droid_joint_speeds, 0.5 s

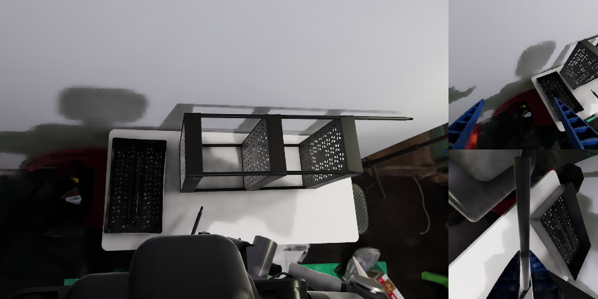R joints 6 -65 54 -134 157 -33 9, 137 -87 113, 20 57 -79, 51 63 59, 12. L joints 44 58 90 -121 -56 -80 -66, 243 420 545, 77 -30 -56, -37 -93 -2, 101. Camera 147 1 1196, 26 -18 -95, -3 -98 18

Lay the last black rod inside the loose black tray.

[-0.70, 0.88, 0.19, 0.34, 0.00, -0.79, -0.34, 1.00, 0.00, 0.00, 0.00, 0.00, 0.00, 0.00, 0.00, 0.00]
